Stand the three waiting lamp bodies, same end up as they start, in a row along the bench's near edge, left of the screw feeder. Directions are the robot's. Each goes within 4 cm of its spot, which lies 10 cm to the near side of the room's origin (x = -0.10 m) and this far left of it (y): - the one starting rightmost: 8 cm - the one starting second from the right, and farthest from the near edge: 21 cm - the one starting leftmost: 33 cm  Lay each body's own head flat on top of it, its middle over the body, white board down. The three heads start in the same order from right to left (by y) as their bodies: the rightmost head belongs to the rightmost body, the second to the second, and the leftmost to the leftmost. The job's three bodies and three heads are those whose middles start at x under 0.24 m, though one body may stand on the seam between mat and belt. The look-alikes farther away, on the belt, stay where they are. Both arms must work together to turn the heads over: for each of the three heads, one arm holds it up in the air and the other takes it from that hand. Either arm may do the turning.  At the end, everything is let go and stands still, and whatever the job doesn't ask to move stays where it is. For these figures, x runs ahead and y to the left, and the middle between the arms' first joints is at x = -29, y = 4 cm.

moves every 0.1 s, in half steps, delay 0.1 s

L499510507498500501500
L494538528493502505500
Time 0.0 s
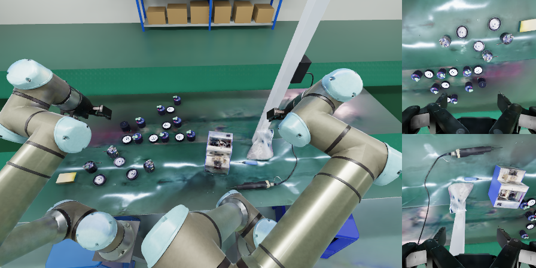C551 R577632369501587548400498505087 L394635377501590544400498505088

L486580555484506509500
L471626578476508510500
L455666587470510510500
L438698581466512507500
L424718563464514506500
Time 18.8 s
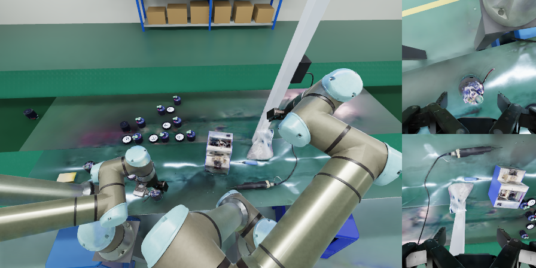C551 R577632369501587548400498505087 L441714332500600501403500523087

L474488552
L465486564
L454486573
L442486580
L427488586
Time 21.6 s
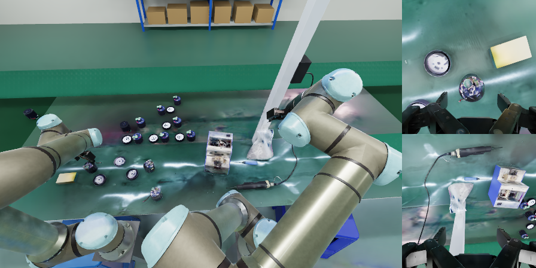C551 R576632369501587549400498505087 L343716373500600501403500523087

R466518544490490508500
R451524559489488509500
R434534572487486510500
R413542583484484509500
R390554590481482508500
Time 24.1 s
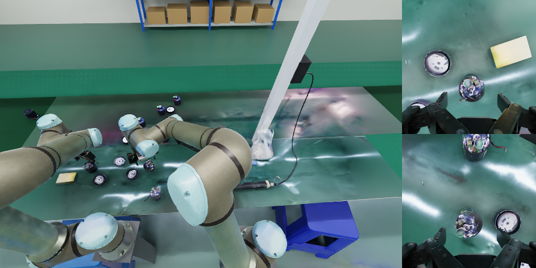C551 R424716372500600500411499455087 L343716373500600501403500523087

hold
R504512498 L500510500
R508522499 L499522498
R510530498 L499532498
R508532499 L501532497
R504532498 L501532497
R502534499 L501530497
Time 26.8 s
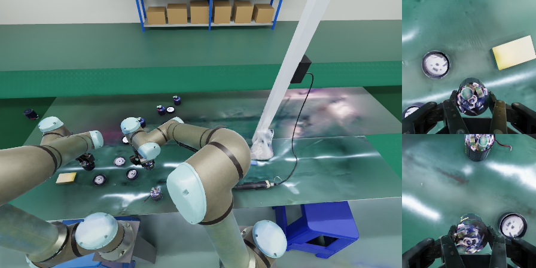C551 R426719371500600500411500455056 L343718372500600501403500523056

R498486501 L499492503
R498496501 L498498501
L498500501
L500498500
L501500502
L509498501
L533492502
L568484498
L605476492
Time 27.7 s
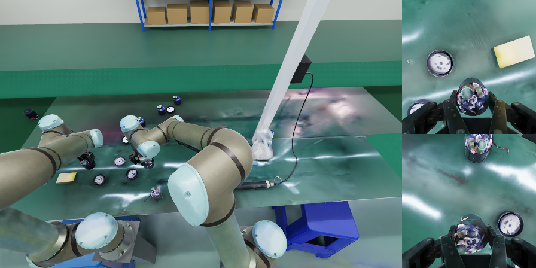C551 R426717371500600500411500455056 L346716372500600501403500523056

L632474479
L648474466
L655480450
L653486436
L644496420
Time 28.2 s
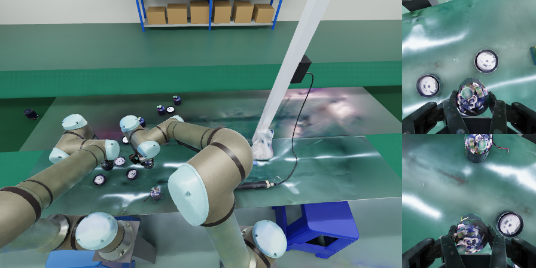C551 R426717371500600500411500455056 L377710366500600501403500523056

L628506411
L609516406
L590526407
L571532413
L553536423
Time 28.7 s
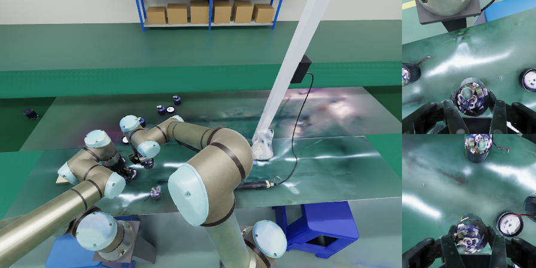C551 R426717371500600500411500455056 L403713346500600501403500523056

L538536435
L528534447
L519528462
L511518478
L503510490
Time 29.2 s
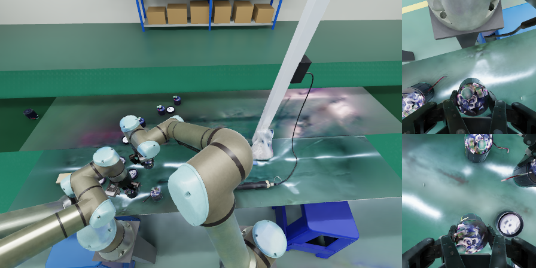C551 R426717371500600500411500455056 L411720333500600501403500523056

L499504498
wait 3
R507498495
R529490480
R560482456
R591478433
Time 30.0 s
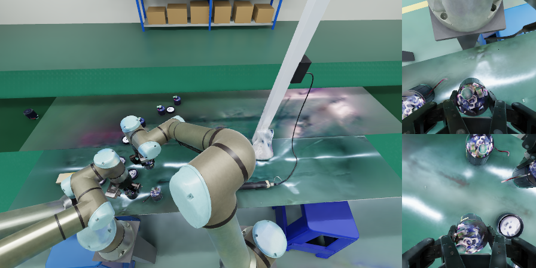C551 R428716369500600500411500455056 L411721332500600501403500523056

R612478414
R627484397
R633492386
R631504382
R621512388
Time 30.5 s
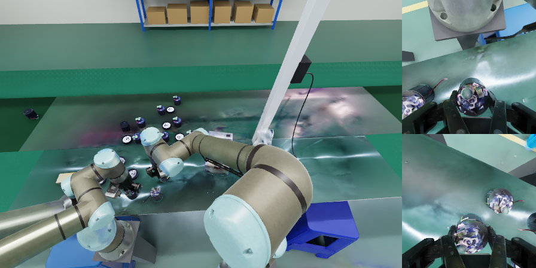C551 R454712348500600500411500455056 L411721332500600501403500523056

R604518400
R582520419
R552516448
R523508478
R507502495
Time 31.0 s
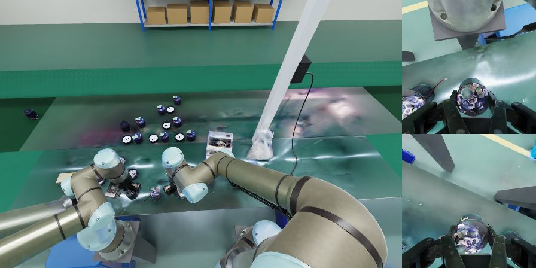C551 R473715329500600500411500455056 L411721332500600501403500523056

R502502499
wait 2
R500514500 L500510500
R500526500 L500522500
R501534497 L500528500
R501534497 L500526500
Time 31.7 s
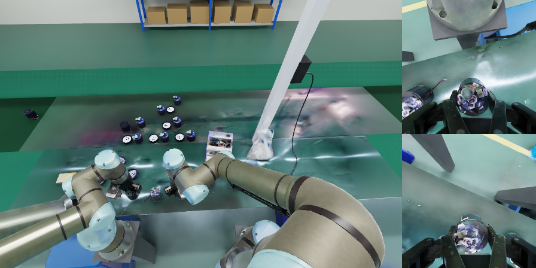C551 R474718329500600500411500455056 L411723332500600501403500523056

R501534497 L500518500
R500534500 L500512500
R502530499 L500506500500500500532
R502528499 L500504500500500500532
R501520497 L500502500500500500532
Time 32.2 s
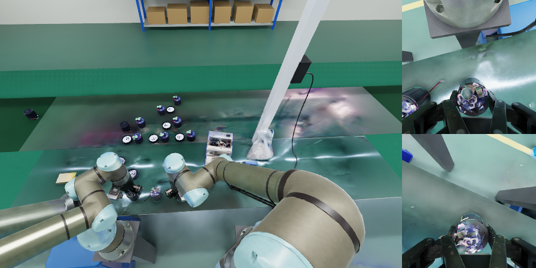C551 R474724329500600500411500455056 L411727333500600501403500523061

R501516497 L500500500500500500521
R501508497500500500532 L500488500500500500508
R502508499500500500532 L500476500
R500504500500500500532 L503466501
R500504500497500499522 L500468500
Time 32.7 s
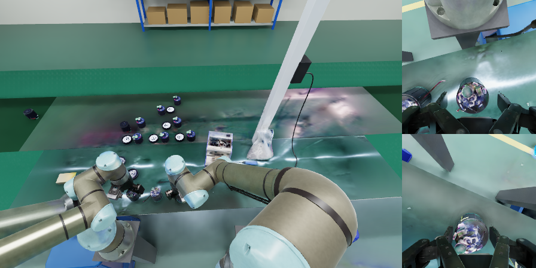C551 R474727329499600500411500455072 L411724332500600501403500523087

R501502497497500499509 L500478500
R500490500 L501478502
R500476500 L503474501
R500466500 L503464501
R500466500 L500464500
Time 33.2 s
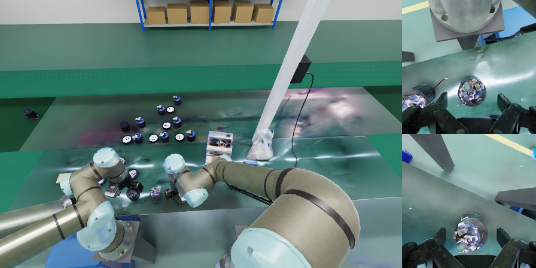C551 R474725329500600499411500455087 L411719332500600501403500523087

R499466503 L501470502
R499466503 L501476502
R498466501 L501480502
R500466500 L500478500
R500478500 L500486500
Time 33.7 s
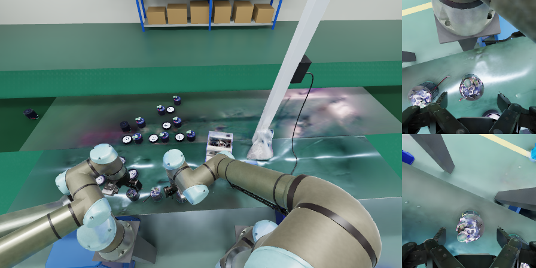C551 R474717329500600499411500455087 L411713332500600501403500523087

R500490500 L500492500
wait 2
L502498506
L502500516
L504502535
L501508551
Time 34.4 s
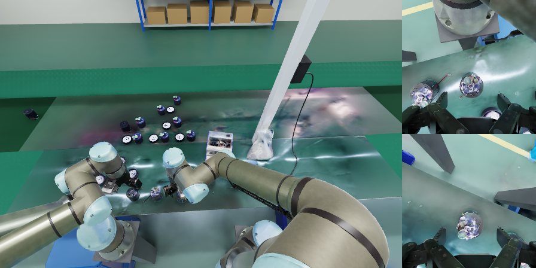C551 R474715329500600499411500455087 L411712334500600501403500523087

L497514568
L490524577
L480534584
L471542583
L464546577
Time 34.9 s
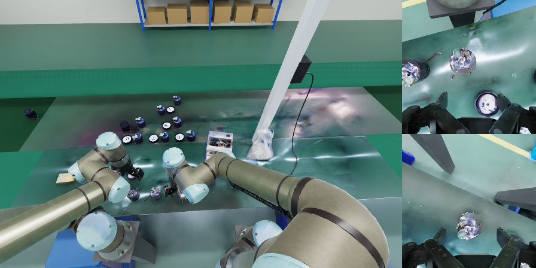C551 R474715329500600499411500455087 L409717350500600501403500523087

L462546567
L466540550
L476528531
L490512513
L498502505
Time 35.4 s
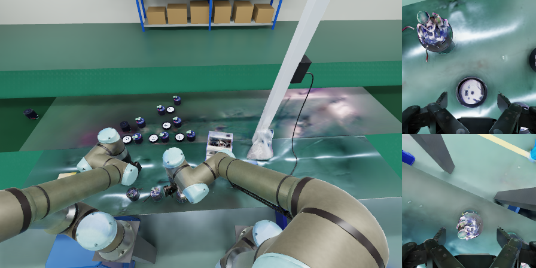C551 R474715329500600499411500455087 L402725362500600501403500523087

hold
hold
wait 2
L502512499
L500522500
L500532500
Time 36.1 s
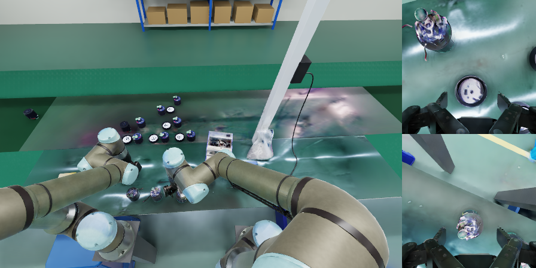C551 R474715329500600499411500455087 L402726363500600501403500523087

L500532500
L500532500
L499530498
L500520500
L499512498498500501495
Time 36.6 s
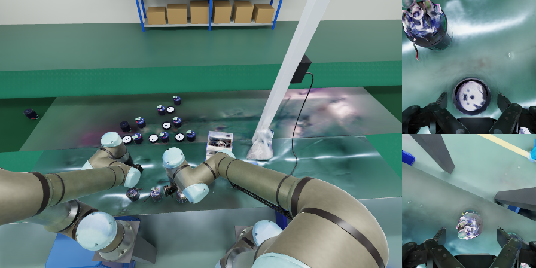C551 R474715329500600499411500455087 L402733363500600501403500523087

L500506500498500501495
L500502500500500500461
L500500500500500500466
L500498500500500500467
L499500498500500500482
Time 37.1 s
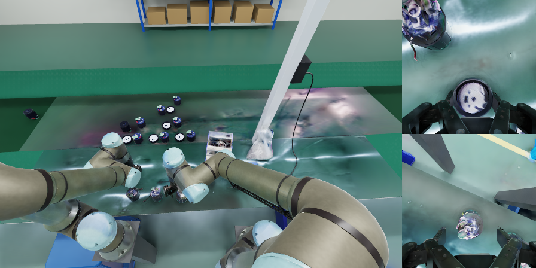C551 R474715329500600499411500455087 L402734363500600500403500523066

L500498500502500499482
L500498500502500499482
L500488500
L500480500
L502470499488502487490
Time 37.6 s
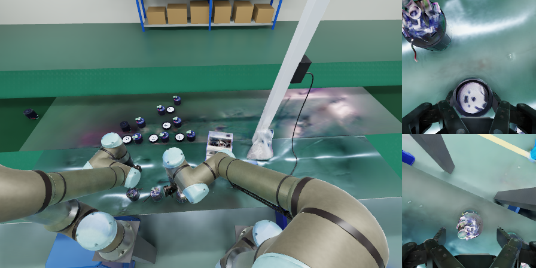C551 R474715329500600499411500455087 L402733363500600501403500523066

L502470499479504476490
L502470499471506466490
L504472498471508466490
L504470498471508466490
L504470498471506466490
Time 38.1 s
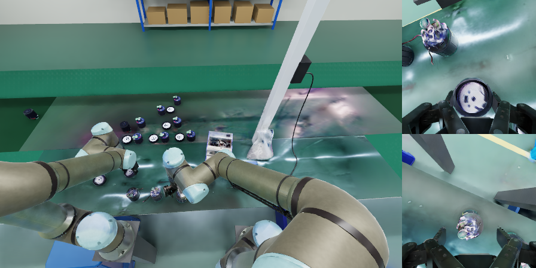C551 R474715329500600499411500455087 L402727362519597483406523525066

L502482499483504479490
L500492500494502490490
hold
hold
hold
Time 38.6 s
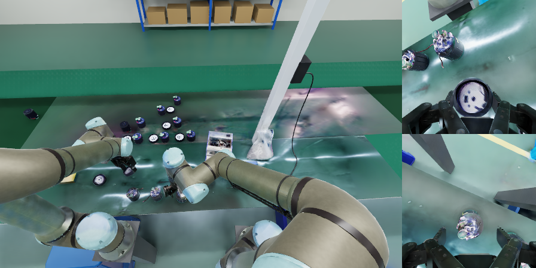C551 R474715329500600499411500455087 L403723362531591473410537524066

hold
L502496499498500496490
L504482500495500489490
L509458501491498478490
L510434504488496466490
L511410511490492454490
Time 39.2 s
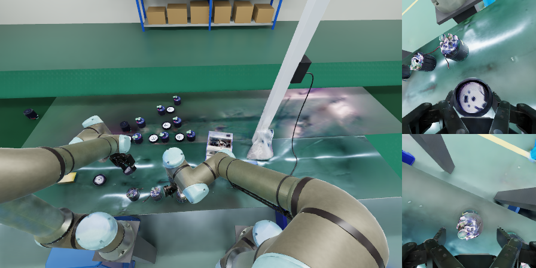C551 R474715329500600499411500455087 L404719362539587470414546522066

L507390523493488447490
L501372534498484442490
L492362544503480443490
L482360551508476445490
L474368554510472451490
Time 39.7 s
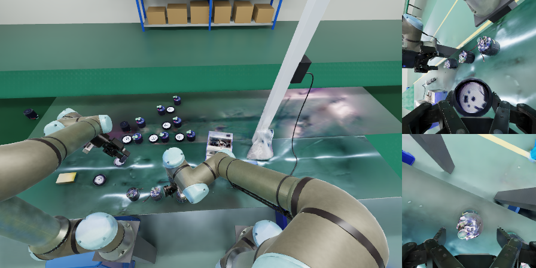C551 R474715329500600499411500455087 L404692368574562474439578512066

L469384551511472459490
L470408542511478469490
L479442528508486482490
L490474513503494492490
L497494503
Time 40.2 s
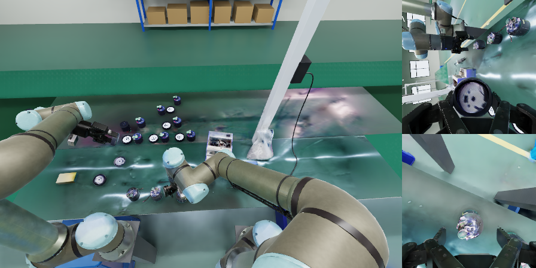C551 R474715329500600499411500455087 L399671377591542492459591510066

hold
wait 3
R490498506502498504500
R461494522503494514500
R422486547505488528500
R384474571506482541500
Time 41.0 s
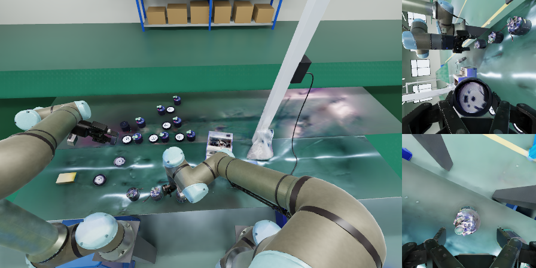C551 R470715331495600501412496453087 L398670378591541493460591510066

R354460592510476552500
R336444606516468560500
R329426615524462566500
R332410618532458569500
R345398613539456569500
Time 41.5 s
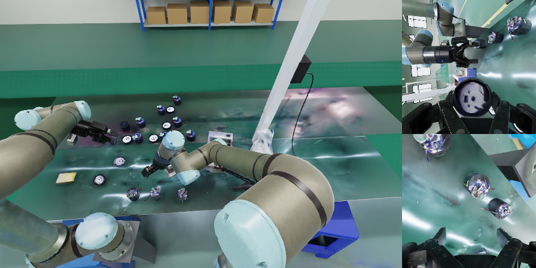C551 R435703353452587506434468432087 L398670378591541493460591510066

R366394602544454566500
R391394587546454561500
R416402569549456556500
R440414550547462548500
R462432533542468539500
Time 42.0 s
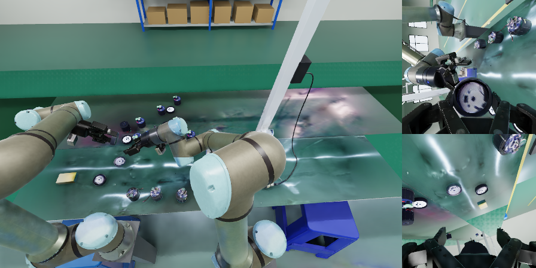C551 R409680373414551506479475405087 L398670378591541493460591510066

R478452520533476528500
R489472511520484518500
R495488504509494507500
hold
hold
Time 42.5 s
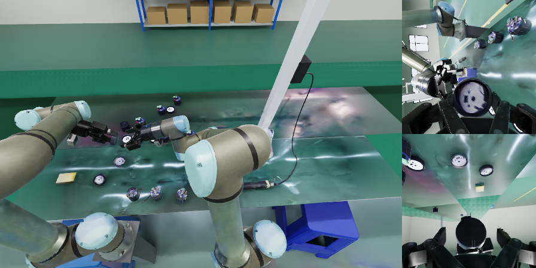C551 R404671377406535501496492400087 L398670378591541493460591510066

hold
hold
R491502499 L510504498
R480506499 L521510498
R471512499 L529514497
R470514501 L529512497
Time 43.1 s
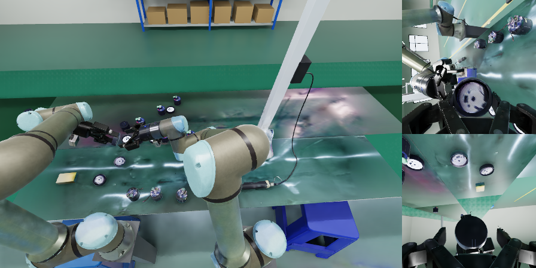C551 R402672377406535501496492400087 L400672377591541493459591510066

R480510499 L519506499
R489506500500500500495 L511502500
R496504500500500500495 L504500500
R496504502500500500461
R498502501500500500465 L502500499
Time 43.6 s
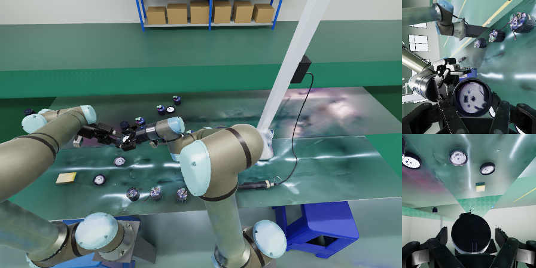C551 R399673377406535501496492400082 L403673377591541493459591510066

R500502500500500500466
R502502499500500500482
R500502500500500500482
R500502500500500500482
L500498500500500500521
L500498500500500500522
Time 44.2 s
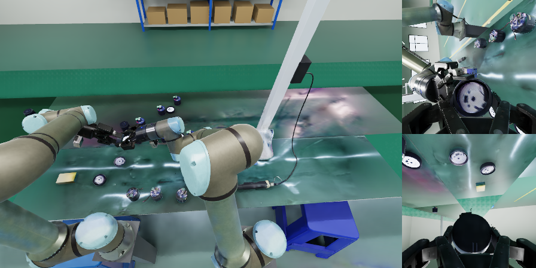C551 R399673377406535501496492400066 L403673377591541493459591510066

L499498498500500500522
L500500500503500501512
R511496500 L489494500
R520488501 L481490501
R528482499485506495490 L472486501497506514500
